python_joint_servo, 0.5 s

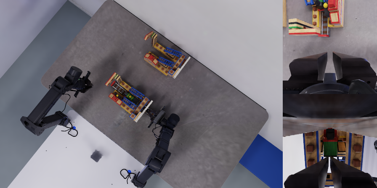R joints 6 124 63 15 -77 -47, 384 -80 67, 2 99 -15, -100 2 0, 2. L joints 2 75 70 -64 19 -87, 290 264 197, 34 -31 -89, -94 -1 -35, 8. Camera 296 -116 1526, 10 9 -99, 61 -79 -1
right.servo_j([0.113, 2.170, 1.092, 0.264, -1.340, -0.824])
right.gripper.move(0.002)
left.servo_j([0.032, 1.309, 1.223, -1.116, 0.331, -1.525])
left.gripper.move(0.008)

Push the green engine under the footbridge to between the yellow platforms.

right.servo_j([-0.009, 1.949, 0.962, -0.022, -1.258, -0.934])
right.gripper.move(0.001)
left.servo_j([-0.257, 1.608, 1.545, -1.256, 0.205, -1.710])
left.gripper.move(0.007)
